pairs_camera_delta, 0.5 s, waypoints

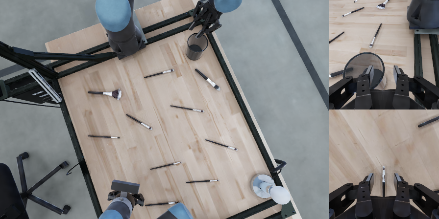R -142 340 731, 0 12 99, 99 16 -2, 38. L 129 -328 737, -56 53 64, -53 -82 22, 38. Camera 804, 0 -12 -99

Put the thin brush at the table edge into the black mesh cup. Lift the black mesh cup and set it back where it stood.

R: position x=+0 y=+2 z=+15 rotation rx=+0.0 ry=+0.0 rz=-0.1 grip=+1 | L: position x=-11 y=+12 z=+15 rotation rx=+0.0 ry=+0.1 rz=+0.0 grip=+1
